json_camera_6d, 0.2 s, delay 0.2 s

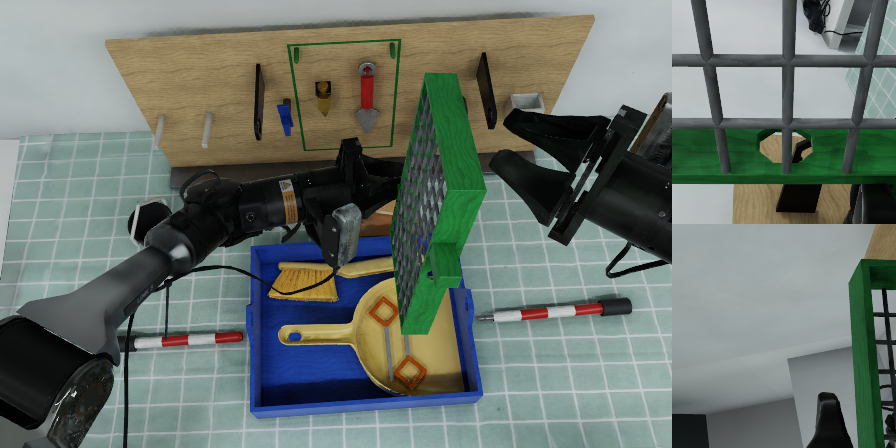R 152 -68 494, -81 -48 33, -4 60 80, 43. L 80 -54 697, 96 -19 22, -6 61 79, 18. Camera 858, -4 -45 -89
{"right": {"position": [0.152, -0.068, 0.494], "rotation": [0.584, -0.636, 0.505, -0.035, 0.602, 0.798], "gripper": 0.043}, "left": {"position": [0.080, -0.054, 0.697], "rotation": [0.286, 0.766, -0.575, -0.063, 0.614, 0.787], "gripper": 0.018}}

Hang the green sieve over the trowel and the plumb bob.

{"right": {"position": [0.211, -0.026, 0.586], "rotation": [0.630, -0.760, 0.161, 0.483, 0.545, 0.685], "gripper": 0.044}, "left": {"position": [0.097, -0.045, 0.689], "rotation": [0.269, 0.565, -0.780, 0.099, 0.790, 0.606], "gripper": 0.000}}
